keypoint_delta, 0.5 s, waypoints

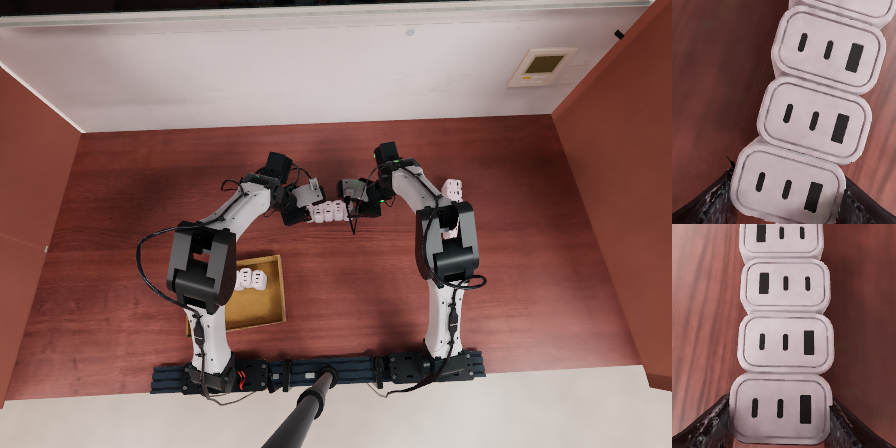R 43 871 381, -60 80 -4, -5 1 100, 43. L -86 873 373, 42 90 14, 32 0 -95, 44. Camera 915, 0 93 36, 100 0 0

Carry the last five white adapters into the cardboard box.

R476397487495496509494496483 L500398490505494509518496483
